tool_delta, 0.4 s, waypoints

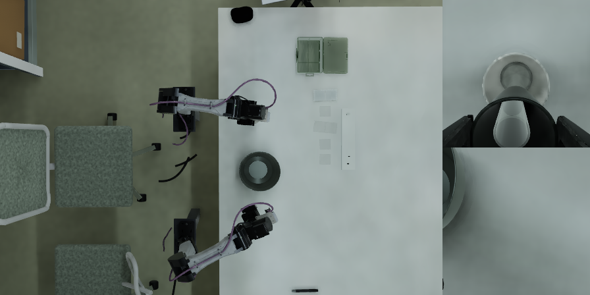R 149 1785 -333, 35 92 17, 43 0 -90, 89. L 119 1816 101, 35 94 -4, -11 0 -99, 49. Camera 1987, -1 100 -2, 100 1 0

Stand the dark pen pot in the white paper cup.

R500500500500500500501 L504499526500500500495
